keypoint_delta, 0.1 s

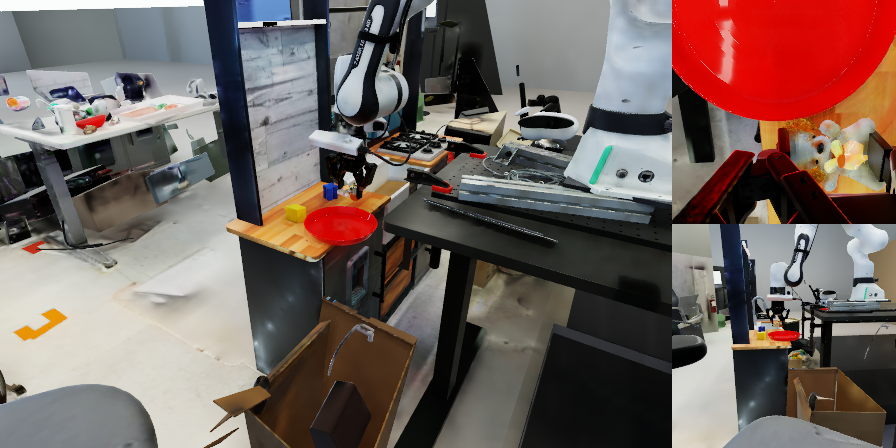R 36 430 979, -1 100 2, -83 -2 55, 54. Camera 488, 0 47 88, 100 0 0

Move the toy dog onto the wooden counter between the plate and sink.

R525491531469498519536501474
